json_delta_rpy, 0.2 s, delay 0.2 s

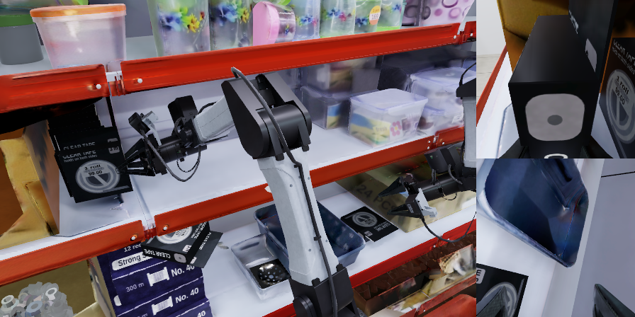R 292 -152 181, 54 67 -51, 44 28 85, 60. L 451 533 415, 9 98 -17, 99 -10 -2, 28. Camera -257 573 758, 81 -37 -45, -43 -90 -4

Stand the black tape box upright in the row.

{"right": {"position": {"x": 1.1, "y": -14.4, "z": -18.7}, "rotation": {"roll": -2.5, "pitch": 0.7, "yaw": -2.0}}, "left": {"position": {"x": 14.8, "y": 3.3, "z": -5.1}, "rotation": {"roll": 0.1, "pitch": -0.6, "yaw": 0.4}, "grip": 0.21}}
